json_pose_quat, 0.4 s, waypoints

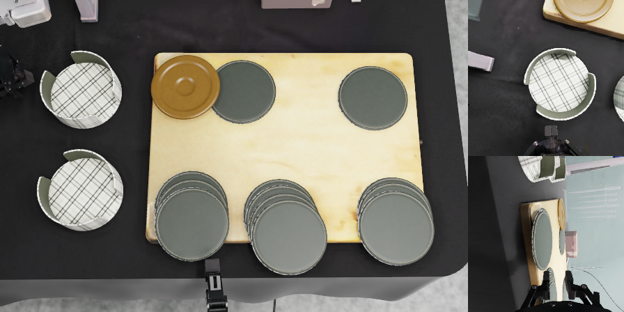R 238 -155 68, 95 14 -27, 28 -7 96, 21. L 512 135 69, 13 -34 -93, -94 -34 -1, 0. Camera 157 -201 873, 29 3 -96, 3 -100 -2
{"right": {"position": [0.238, -0.155, 0.068], "rotation": [0.369, 0.553, 0.575, 0.476], "gripper": 0.021}, "left": {"position": [0.512, 0.135, 0.069], "rotation": [0.103, 0.803, -0.566, 0.154], "gripper": 0.000}}

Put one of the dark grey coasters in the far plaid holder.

{"right": {"position": [0.232, -0.143, 0.058], "rotation": [0.385, 0.533, 0.590, 0.469], "gripper": 0.020}, "left": {"position": [0.510, 0.128, 0.068], "rotation": [0.091, 0.796, -0.586, 0.126]}}
